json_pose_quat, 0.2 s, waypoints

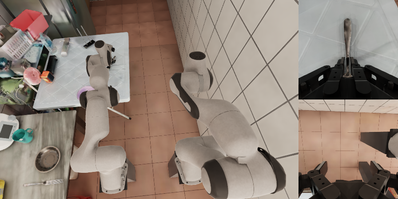R 319 -245 307, -5 -1 -100, -100 -3 5, 85. L 870 278 49, 32 -1 -95, -38 -92 -11, 11. Camera -146 4 1164, 48 -3 -88, -10 -100 -2
{"right": {"position": [0.319, -0.245, 0.307], "rotation": [0.023, 0.716, -0.697, -0.013], "gripper": 0.085}, "left": {"position": [0.870, 0.278, 0.049], "rotation": [0.025, -0.967, 0.199, -0.158], "gripper": 0.011}}

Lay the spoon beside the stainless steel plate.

{"left": {"position": [0.865, 0.277, 0.124], "rotation": [0.023, -0.968, 0.202, -0.150], "gripper": 0.000}}
